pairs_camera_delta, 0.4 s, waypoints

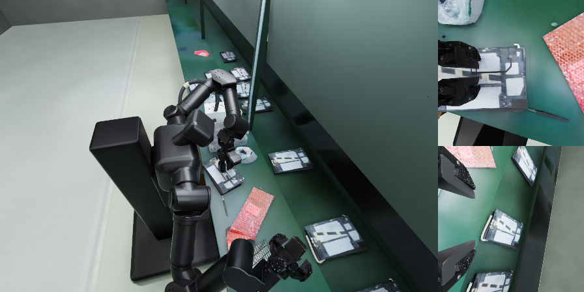R 303 396 762, 66 5 75, 59 59 -56, 82. L 42 138 1169, 4 72 69, -87 36 -33, 17. Camera 1019, -1 -66 -75

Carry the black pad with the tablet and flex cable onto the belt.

L: position x=+16 y=-36 z=+18 rotation rx=+0.3 ry=+15.7 rz=+16.5 grip=+1
